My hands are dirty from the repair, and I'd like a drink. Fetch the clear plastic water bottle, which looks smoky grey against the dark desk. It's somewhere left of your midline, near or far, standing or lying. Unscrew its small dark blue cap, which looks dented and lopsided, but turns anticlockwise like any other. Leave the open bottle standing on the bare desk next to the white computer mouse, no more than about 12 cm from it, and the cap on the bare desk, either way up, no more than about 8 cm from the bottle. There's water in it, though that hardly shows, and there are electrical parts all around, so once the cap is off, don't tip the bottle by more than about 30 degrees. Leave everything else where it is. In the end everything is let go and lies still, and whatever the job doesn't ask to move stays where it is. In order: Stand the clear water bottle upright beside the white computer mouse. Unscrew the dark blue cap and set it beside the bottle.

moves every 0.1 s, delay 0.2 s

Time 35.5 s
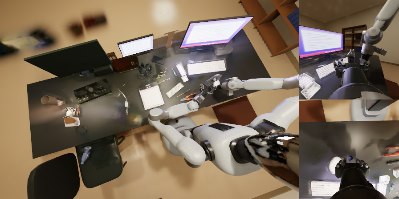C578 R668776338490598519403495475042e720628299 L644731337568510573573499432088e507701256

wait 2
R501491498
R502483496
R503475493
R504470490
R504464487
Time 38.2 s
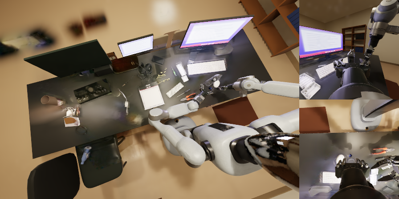C578 R672749329490598520403495475045e733615275 L644731337568510573573499432088e507701256

done
